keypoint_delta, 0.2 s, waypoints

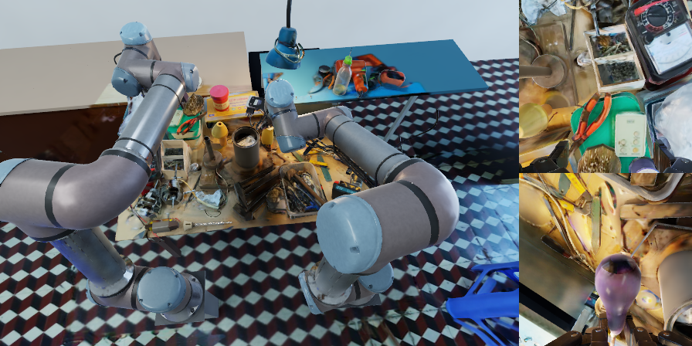R 41 785 688, -4 89 46, -79 25 -55, 20. L -336 737 730, 2 99 13, -98 0 18, 87. Camera 1006, -1 86 50, 100 1 0

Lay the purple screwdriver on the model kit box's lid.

R479505516493501494524492518 L500500500495500501504500499
